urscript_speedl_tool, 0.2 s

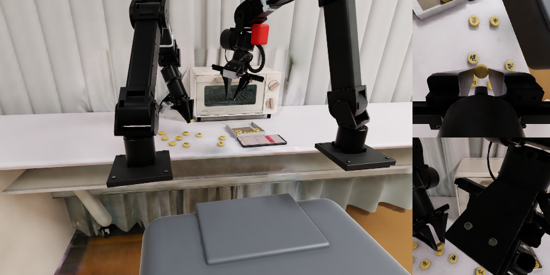R 81 191 772, -25 96 -15, 90 17 -39, 22. L -59 286 818, 38 87 -31, -26 -21 -94, 25. Camera 352, 0 40 92, 100 0 0

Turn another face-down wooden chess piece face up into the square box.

speedl(in_tool([0.000, 0.000, 0.000, 0.00, 0.00, 0.00]), a=5) # right
rq_move(185) # right
speedl(in_tool([0.223, 0.027, 0.072, -0.37, 1.68, 0.27]), a=5) # left
rq_move(211) # left
